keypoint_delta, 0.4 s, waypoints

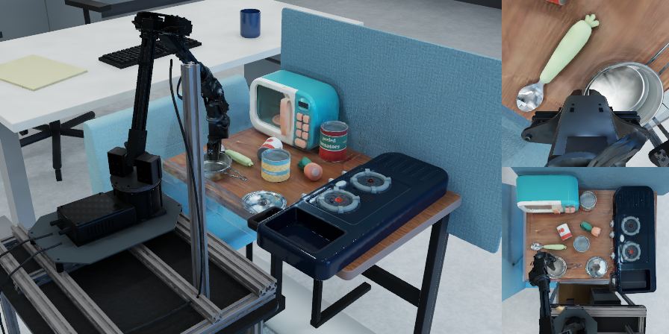R -88 666 1286, 0 100 -1, -12 -1 -99, 8. Camera 693, 0 48 88, 100 0 0

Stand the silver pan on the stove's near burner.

R528461466501499497503500513
